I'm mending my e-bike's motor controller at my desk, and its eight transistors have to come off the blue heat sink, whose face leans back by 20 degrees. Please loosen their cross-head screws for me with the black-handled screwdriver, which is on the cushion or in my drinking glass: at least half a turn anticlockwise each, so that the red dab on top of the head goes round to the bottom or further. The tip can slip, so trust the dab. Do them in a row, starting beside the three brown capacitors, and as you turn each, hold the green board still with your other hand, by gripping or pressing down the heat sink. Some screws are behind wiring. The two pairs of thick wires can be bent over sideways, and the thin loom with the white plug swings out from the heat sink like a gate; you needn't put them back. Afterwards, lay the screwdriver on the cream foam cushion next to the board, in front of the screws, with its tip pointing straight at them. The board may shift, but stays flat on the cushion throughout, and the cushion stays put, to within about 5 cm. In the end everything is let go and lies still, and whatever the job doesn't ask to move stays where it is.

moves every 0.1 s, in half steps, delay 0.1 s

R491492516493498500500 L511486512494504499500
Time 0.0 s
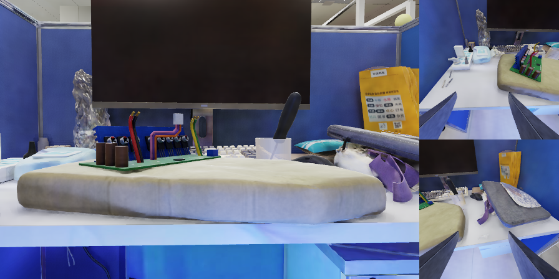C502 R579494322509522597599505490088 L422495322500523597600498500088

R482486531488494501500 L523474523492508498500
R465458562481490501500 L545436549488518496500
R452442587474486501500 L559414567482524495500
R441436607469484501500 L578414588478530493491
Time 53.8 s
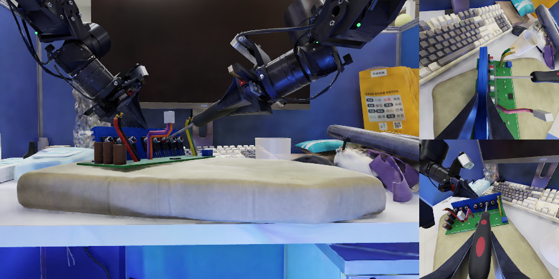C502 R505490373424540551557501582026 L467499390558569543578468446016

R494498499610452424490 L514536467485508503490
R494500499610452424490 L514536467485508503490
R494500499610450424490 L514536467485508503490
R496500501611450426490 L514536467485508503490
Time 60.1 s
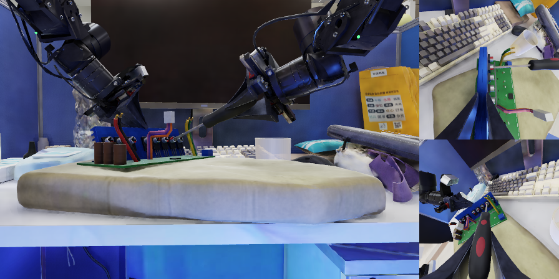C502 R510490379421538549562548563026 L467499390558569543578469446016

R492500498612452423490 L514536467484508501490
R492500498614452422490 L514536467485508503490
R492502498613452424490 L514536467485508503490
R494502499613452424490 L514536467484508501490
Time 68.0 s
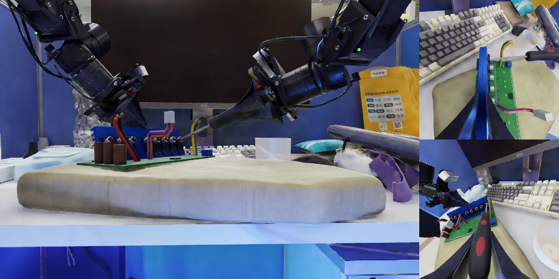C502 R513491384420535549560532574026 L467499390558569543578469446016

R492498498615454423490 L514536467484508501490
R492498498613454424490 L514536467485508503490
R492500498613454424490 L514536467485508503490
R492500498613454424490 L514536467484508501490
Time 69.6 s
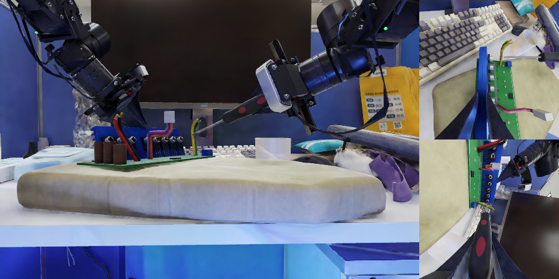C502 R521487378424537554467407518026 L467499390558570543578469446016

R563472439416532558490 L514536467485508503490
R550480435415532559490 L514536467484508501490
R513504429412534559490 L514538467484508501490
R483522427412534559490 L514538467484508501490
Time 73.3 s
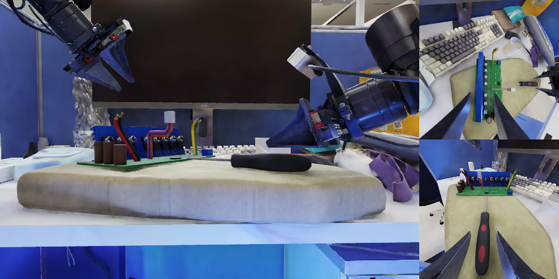C502 R524501348423538551555501583047 L461478383557571540578467447039

R549416462 L499484503
R540446466493498497500 L499484503
R522482478493498497500 L499486503
R507496488 L499490503
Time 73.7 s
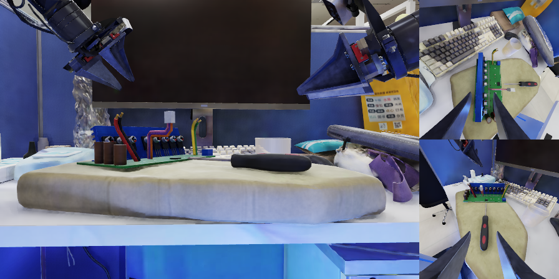C502 R533486343423538551555500583047 L461477384558571541578468446039

R499502496 L499496503
hold
hold
hold
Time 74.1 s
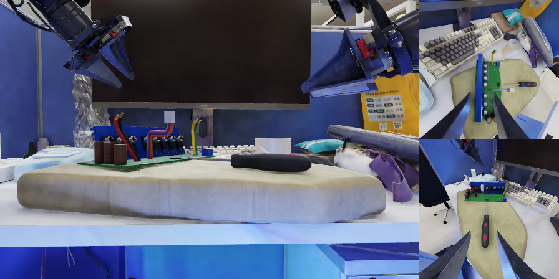C502 R533486342423539550555501584047 L461476384558570541578468446039

hold
hold
hold
hold
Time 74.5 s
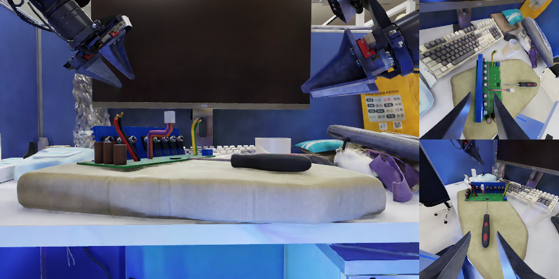C502 R533486342423539550555501584047 L461476384558570542578468446039

hold
hold
hold
hold
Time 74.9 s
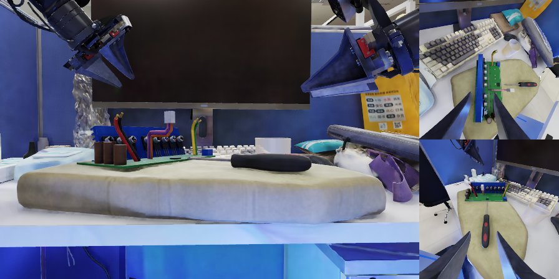C502 R533486342423539550555501584047 L461476384558570542578468446039

hold
hold
hold
hold
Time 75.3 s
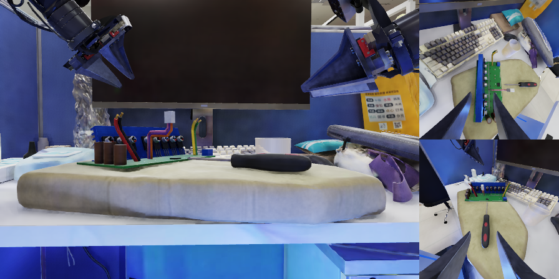C502 R533486342423539550555501584047 L461476384558570542578468446039

hold
hold
hold
hold
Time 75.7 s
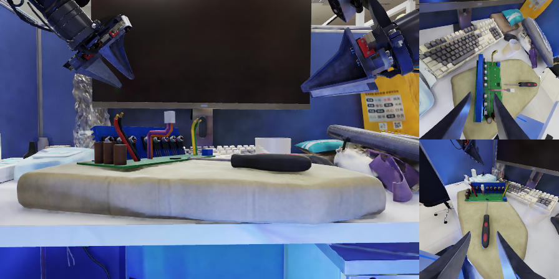C502 R533486342423539550555501584047 L461476384558570542578468446039

done
